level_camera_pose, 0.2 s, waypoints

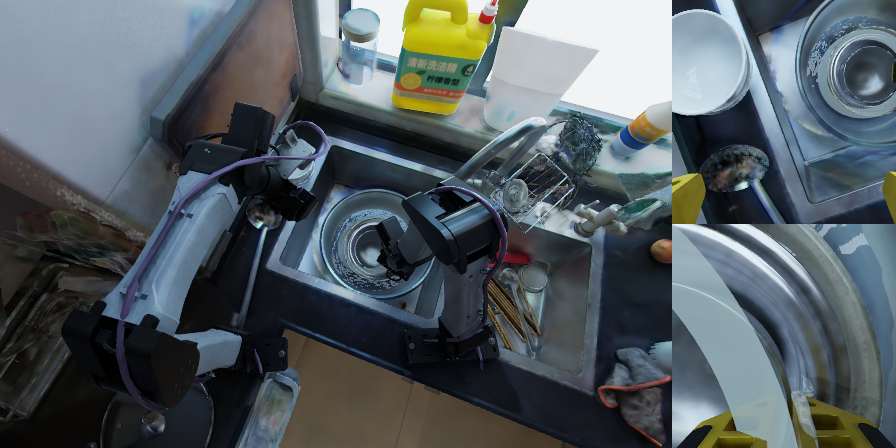R 156 915 246, 2 98 21, 80 11 -59, 7. L -104 589 311, 26 91 32, 76 1 -65, 94. Camera 969, -1 93 37, 100 1 0
R539729311502598521580511441007 L474647328526591532576501435094

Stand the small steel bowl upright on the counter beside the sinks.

R539729311502598521580511441000 L474649327528591530574499433094
